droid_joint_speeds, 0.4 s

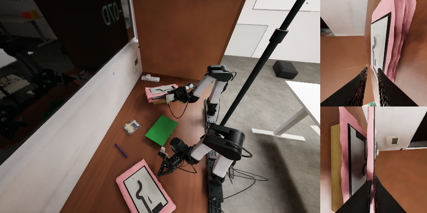R joints 6 90 22 46 44 -69, 363 -325 139, 75 -61 -26, 14 -25 96, 5. L joints -20 97 17 40 -62 53, 301 294 82, 63 71 -31, -20 -24 -95, 20. Camera 257 492 835, 15 -67 -73, -98 -21 0

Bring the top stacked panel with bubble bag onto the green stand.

[0.35, -0.14, 0.06, -0.30, 0.06, 0.08, 1.00, 0.00, 0.00, 0.00, 0.00, 0.00, 0.00, 0.77]
